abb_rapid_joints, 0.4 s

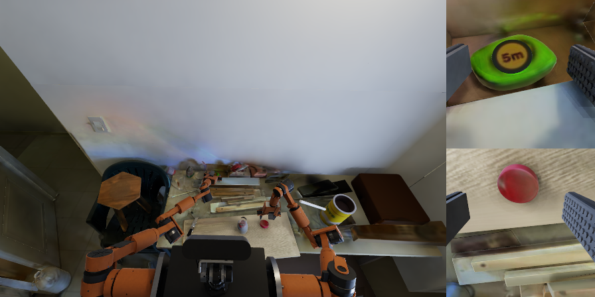R joints 143 -68 -124 -91 49 122 -141, 409 -281 123, 0 -1 -100, 1 100 -1, 71. L joints -124 -108 137 -34 27 33 -58, 767 60 44, 73 -16 -67, -22 -98 1, 71. Camera -80 -14 1319, 66 1 -75, 3 -100 1
T_ROB_R: MoveAbsJ [142.9,-67.7,-124.5,-90.7,48.6,122.4,-141.0], vmax, fine, tool0;
T_ROB_R: g_MoveTo 70.5;
T_ROB_L: MoveAbsJ [-124.4,-107.9,136.7,-33.7,27.2,33.5,-57.8], vmax, fine, tool0;
T_ROB_L: g_MoveTo 70.8;

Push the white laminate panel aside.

T_ROB_R: g_MoveTo 72.6;
T_ROB_L: MoveAbsJ [-122.4,-105.1,141.1,-41.6,23.1,38.8,-56.8], vmax, fine, tool0;
T_ROB_L: g_MoveTo 72.3;
